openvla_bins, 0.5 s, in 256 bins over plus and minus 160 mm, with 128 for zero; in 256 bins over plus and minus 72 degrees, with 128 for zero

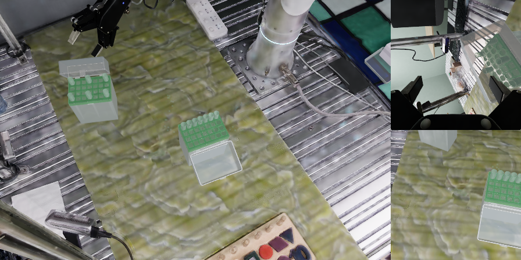R -303 -207 923, -57 82 7, 29 12 95, 96. Camera 1008, 2 -43 -90

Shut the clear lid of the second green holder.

129 175 138 148 142 124 254
